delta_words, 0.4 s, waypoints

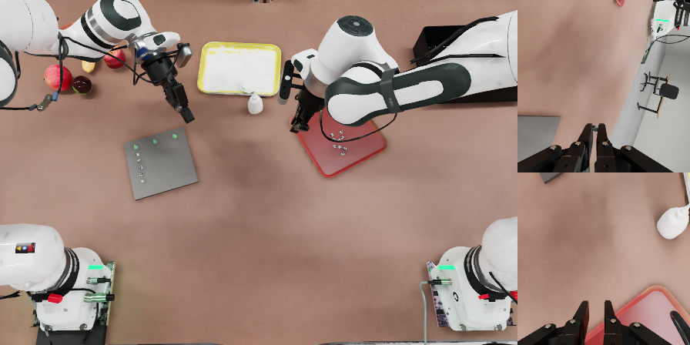R 89 896 472, -26 96 -10, 15 14 98, 20. L -206 882 492, 48 46 -75, 42 -87 -27, 9. Camera 1045, -1 94 35, 100 1 0

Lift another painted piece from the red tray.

R right 101 down 45 away 5 tipnear 7 cw 9 tipright 37 close 1 L left 94 down 52 near 20 tipaway 17 cw 10 tipleft 35 close 9
